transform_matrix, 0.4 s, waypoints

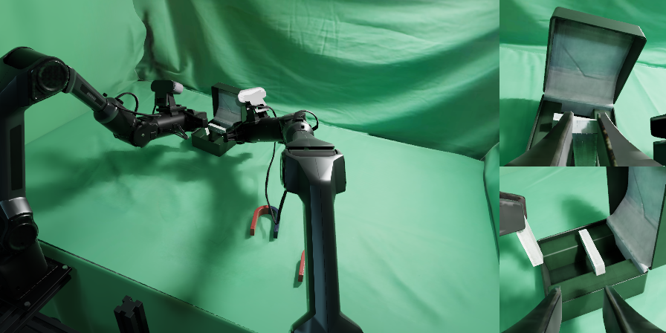R 517 106 78, 32 83 -45, 89 -42 -15, 27. L 496 199 110, 95 -19 -26, -13 -96 24, 15. Camera -304 -330 655, 72 35 -60, 44 -90 1
right matrix: 0.314 0.893 0.322 0.517 0.353 -0.424 0.834 0.106 0.881 -0.149 -0.448 0.078; gripper: 0.027
left matrix: 0.300 -0.126 0.946 0.496 0.194 -0.963 -0.190 0.199 0.934 0.240 -0.264 0.110; gripper: 0.015

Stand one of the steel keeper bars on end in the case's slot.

right matrix: 0.323 0.886 0.332 0.521 0.357 -0.439 0.824 0.103 0.877 -0.147 -0.458 0.072; gripper: 0.028
left matrix: 0.268 -0.141 0.953 0.509 -0.047 -0.990 -0.134 0.195 0.962 -0.008 -0.272 0.106; gripper: 0.000
